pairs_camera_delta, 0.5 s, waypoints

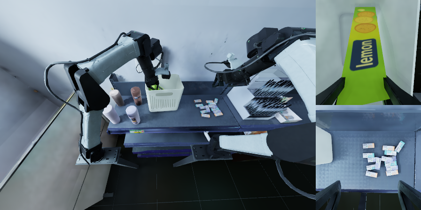R 335 -105 461, -4 22 97, 100 -3 5, 84. L -13 -108 525, 28 55 79, 10 80 -59, 47. Camera 553, 2 -61 -79

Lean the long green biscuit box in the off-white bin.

R: position x=+0 y=+0 z=+0 grip=+1 | L: position x=-1 y=+6 z=+4 rotation rx=-1.6 ry=+0.3 rz=+0.3 grip=-27
